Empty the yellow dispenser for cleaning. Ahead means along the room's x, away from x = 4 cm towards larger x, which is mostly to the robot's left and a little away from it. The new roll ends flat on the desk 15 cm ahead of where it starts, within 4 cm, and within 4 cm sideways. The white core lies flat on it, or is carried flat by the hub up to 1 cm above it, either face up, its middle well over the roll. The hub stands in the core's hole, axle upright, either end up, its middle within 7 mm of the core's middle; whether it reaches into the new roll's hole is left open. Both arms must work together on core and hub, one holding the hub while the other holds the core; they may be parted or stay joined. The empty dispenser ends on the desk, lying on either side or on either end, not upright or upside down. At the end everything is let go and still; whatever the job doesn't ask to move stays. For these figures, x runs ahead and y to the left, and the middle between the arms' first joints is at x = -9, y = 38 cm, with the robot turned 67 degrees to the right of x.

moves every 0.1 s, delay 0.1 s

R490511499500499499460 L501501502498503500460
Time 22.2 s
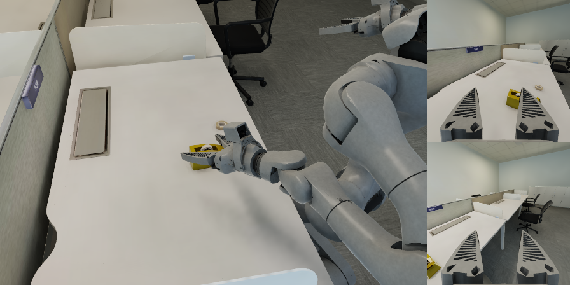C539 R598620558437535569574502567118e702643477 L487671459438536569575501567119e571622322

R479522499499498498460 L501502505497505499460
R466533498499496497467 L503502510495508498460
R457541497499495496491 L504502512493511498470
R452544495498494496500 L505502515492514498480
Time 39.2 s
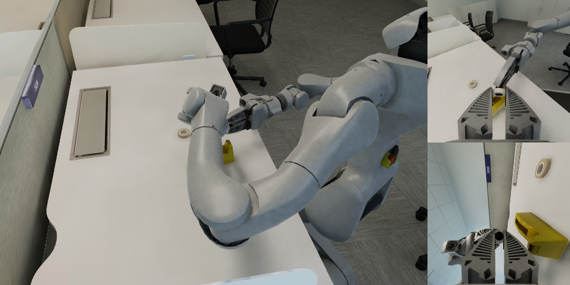C539 R501682495418500443500600500022e642662516 L502679491516570569593513465036e501610349

hold
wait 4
L500500500500500500518
L500500500500500500518
L500500500500500500511
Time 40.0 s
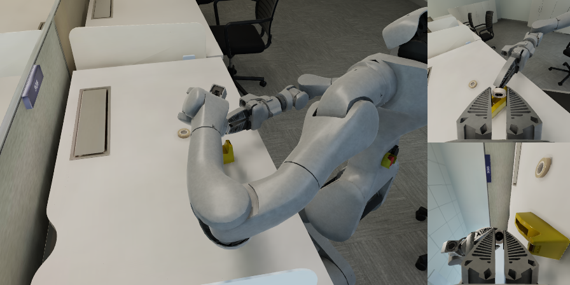C539 R501681495417500444500600500022e642662515 L502679491516570569593513465051e501610349

hold
hold
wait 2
L498497492
L496495483
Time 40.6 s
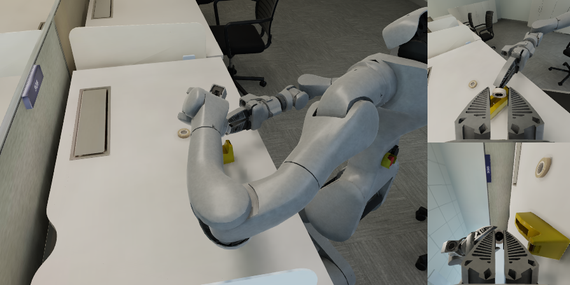C539 R501681495417500444500600500022e642662515 L500677490515570570593515465052e502610348

R495499507493502500500 L502501481497494497500
R490498513487505500500 L506504484496489496500
R485501517483508498500 L507501494497487497500e503520502
R483503519481510496500 L507501502497485497500e495522512
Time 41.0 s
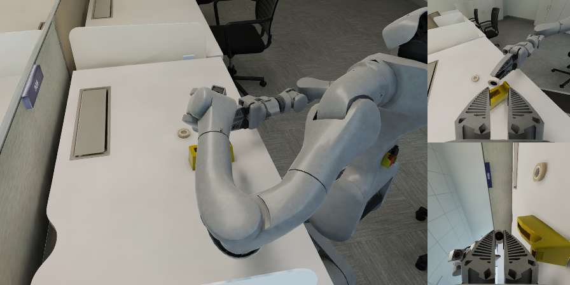C539 R498680500414493449500599488022e641663513 L501678484510572568596511475052e505614346

R479514524481515489500 L504497506497486498500
R477519529482519483500 L500494506498487499500
R478520528483521481500 L499493508499488500500
R478521527483521481500e512514463 L502495508499488499500e485476510
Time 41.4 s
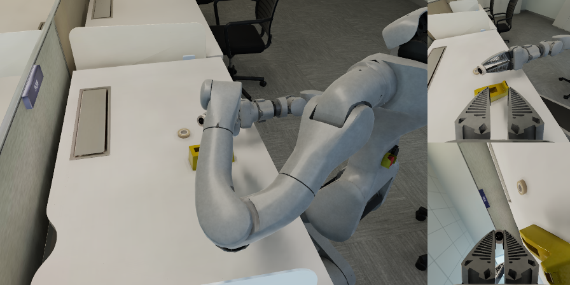C539 R488684512404498473510591460022e643668505 L504680485500576565600505494052e502622352

R480522525484519483500e498514464 L502500508499485499500e484456504
R480522521485518484500 L501506505498484499500
R481523521488516485500 L507513506501485499500
R482521521489514487500 L508515510505486500500
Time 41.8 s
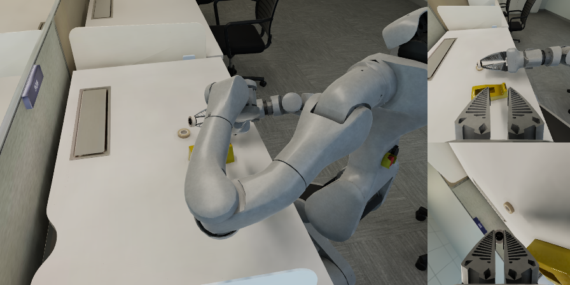C539 R479695524403524500518575436022e641672492 L507683488486576563598503518052e497616356

R484521519491512489500 L514520511508490500500
R484518515494509490500 L516524511509493499500
R487514511497505494500 L517523505507495498500
R489510509 L515517503505497498500
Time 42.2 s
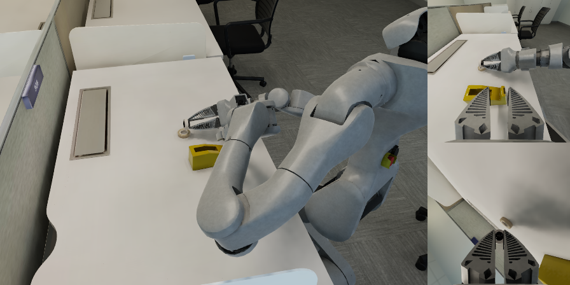C539 R474703531407537510518566427022e634673489 L509689493478569569596503529052e500625356

R494507504 L510510500502499498500e506506496
R496500499 L505504499
R497498497
R498498497
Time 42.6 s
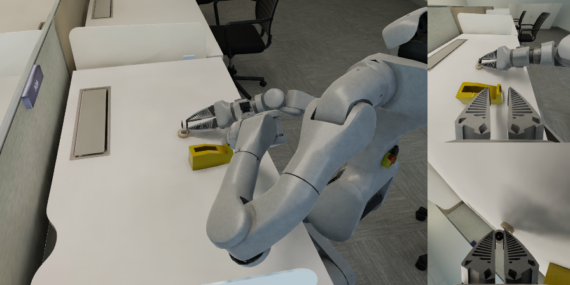C539 R473706533408538511518565427022e631673489 L512693493477567571595500530052e503629354

R498498497
R498499497
R499498499
R499499500
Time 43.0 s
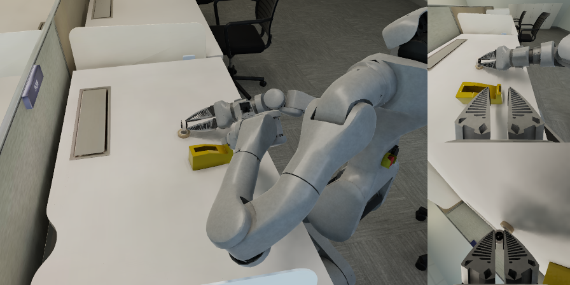C539 R472705533408537511518566427022e630673490 L512693493478567570595500530052e503629354

hold
hold
hold
R500502500506497497500 L497507506500500500482
R500504500513495494500 L495514511500500500482
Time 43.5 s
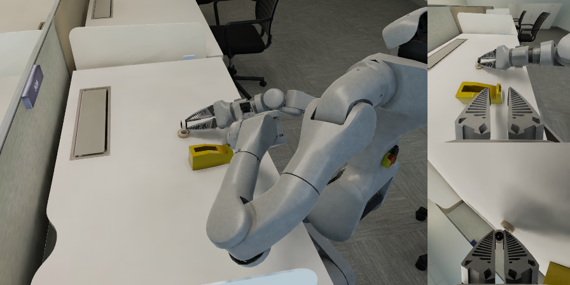C539 R472706532408538510521568429022e630672491 L513695493479568570595499530042e503630355

R501503505521492492500 L491511514501499501492
R501502506525489490500 L493509512
R500498508526488489500 L494508510
R499497508526488489500 L495508509
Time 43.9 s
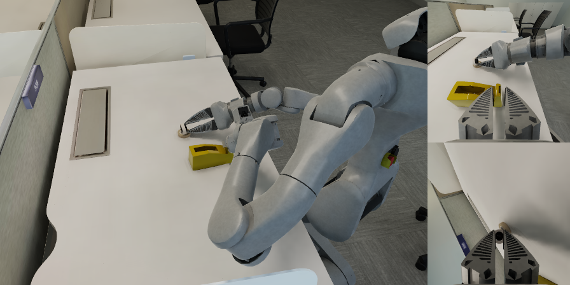C539 R472707531412546510537581454022e630670498 L511700497478567570595500530033e503634358

R499496508526487489500 L496504506
R500496507526486489500 L497499503
R500496506525485489500e489486524 L498499501e505507499
R499495506524484489500e486485523 L498499501e506508499
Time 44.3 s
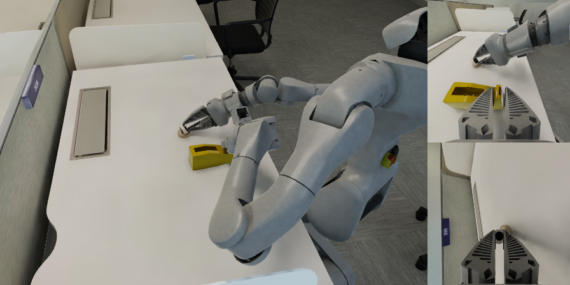C539 R471706532418556512556583501022e626664510 L510701499477567571595500531033e503636359

R497496504523484489500
R497495505524483488500
R497494505523482488500
R497493506523482489500
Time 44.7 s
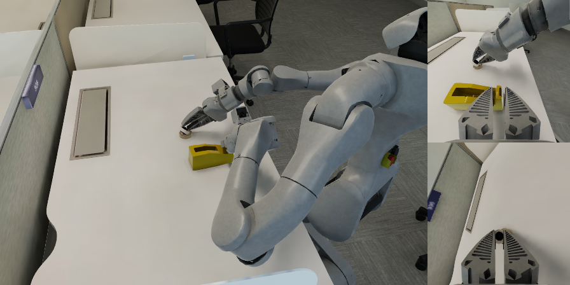C539 R470706531425565511563565541022e619656519 L510701499477567571595500531033e504638359

R497494506522481490500
R497494505521480489500
R496495504521480489500 Le505506499
R496496503521479489500 Le506507498
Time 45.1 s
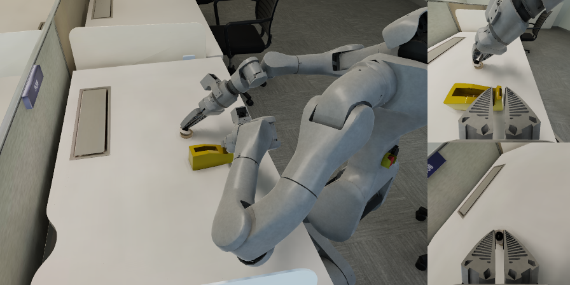C539 R470705531432572511556542571022e612647526 L510701499477567571595500531033e505638359

R497497502520478489500 L502501500
R497497500518478489500 L500500500
R497497501515481491500
R497497501513483492500
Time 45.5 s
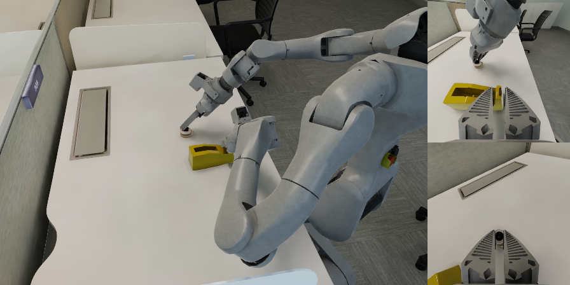C539 R469706531440579511534513593022e601636530 L510701499477567571595500531033e506640359

R499497502509489495500
R500497503505494497500
R499498502502498499500 Le505506499
R499498501 Le505505499
